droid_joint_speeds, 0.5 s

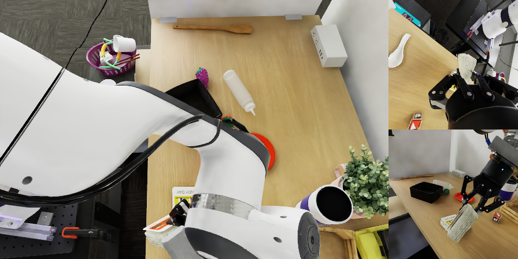R joints -7 24 -12 -107 4 97 -56, 447 -141 137, -54 16 -83, -44 79 44, 34. Camera 474 -201 777, 5 44 -90, 100 -8 2

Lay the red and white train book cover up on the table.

[-0.21, 0.57, 0.09, 0.69, -0.07, -0.39, -0.61, 1.00]
